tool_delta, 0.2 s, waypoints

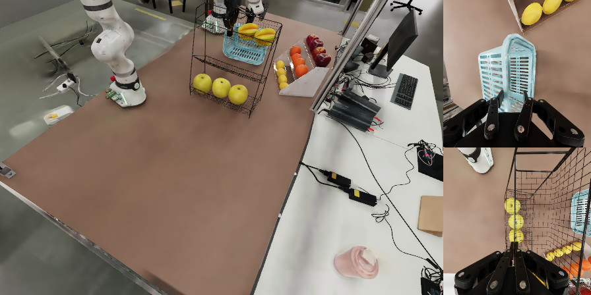R 71 459 985, 1 100 -1, 43 0 90, 5. L 232 643 1455, 9 93 35, -33 36 -87, 52. Camera 877, 6 82 58, 100 -7 0

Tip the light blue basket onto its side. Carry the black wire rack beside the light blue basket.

R497503512498500492495 L499482506475506502499
